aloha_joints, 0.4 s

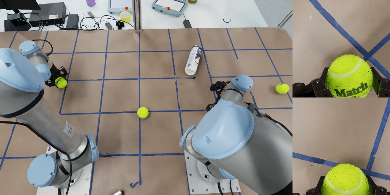R joints 51 -103 150 -138 -89 -54, 298 -442 37, 0 -1 -100, 26 -96 1, 64. L joints -62 -108 -117 -45 90 -18, 510 490 37, 0 0 -100, 71 -71 0, 64. Camera -27 -24 888, 44 -2 -90, -4 -100 1
[-1.083, -1.878, -2.040, -0.789, 1.570, -0.311, 0.73, 0.883, -1.801, 2.613, -2.407, -1.559, -0.945, 0.73]

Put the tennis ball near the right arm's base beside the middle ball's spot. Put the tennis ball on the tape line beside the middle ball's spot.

[-1.084, -1.838, -2.019, -0.851, 1.568, -0.311, 0.27, 0.882, -1.873, 2.578, -2.299, -1.559, -0.945, 0.28]
